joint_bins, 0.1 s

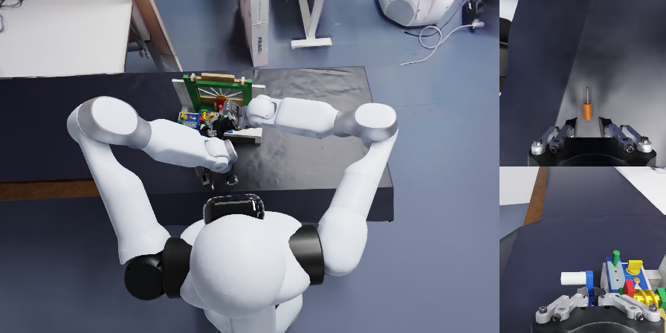R joints 29 59 -80 93 77 -15 -22, 494 135 144, 13 78 -61, 99 -16 1, 8. L joints 124 76 -66 -115 71 -29 5, 333 23 30, 3 -14 -99, 97 25 0, 30. Camera -28 -21 1167, 34 -2 -94, -9 -100 -1

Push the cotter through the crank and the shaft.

128 128 128 128 128 128 128 0 130 129 128 129 128 129 129 83
